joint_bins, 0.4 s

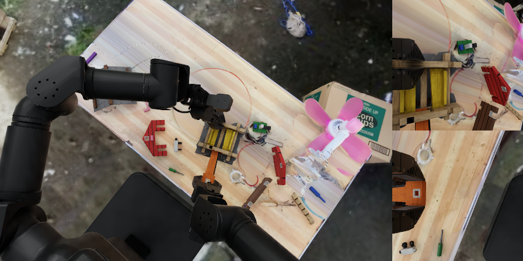R joints -129 -21 145 -128 16 -5 40, 342 -63 99, 23 8 -97, -35 94 -1, 45. L joints -98 33 -109 -84 73 40 -26, 545 33 111, 17 -47 -87, -94 -34 0, 12. Camera 342 -12 985, 14 11 -98, 62 -78 0

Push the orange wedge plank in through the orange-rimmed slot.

134 126 123 138 130 120 131 1 128 128 128 128 128 128 128 0
